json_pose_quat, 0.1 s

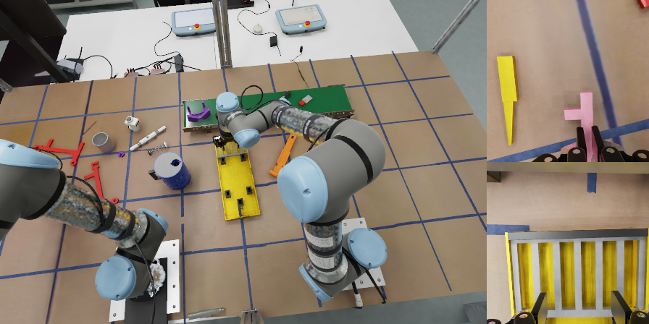R 494 5 48, 0 0 -100, 5 -100 0, 62. L 333 758 41, 0 0 -100, -23 -97 0, 10. Camera -36 -11 1019, 42 -3 -91, -11 -99 -2
{"right": {"position": [0.494, 0.005, 0.048], "rotation": [0.000, 1.000, 0.026, 0.001], "gripper": 0.062}, "left": {"position": [0.333, 0.758, 0.041], "rotation": [0.002, -0.993, 0.118, -0.001], "gripper": 0.010}}

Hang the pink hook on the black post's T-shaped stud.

{"right": {"position": [0.493, 0.005, 0.048], "gripper": 0.061}, "left": {"position": [0.334, 0.759, 0.047], "rotation": [0.003, -0.993, 0.118, -0.002], "gripper": 0.000}}
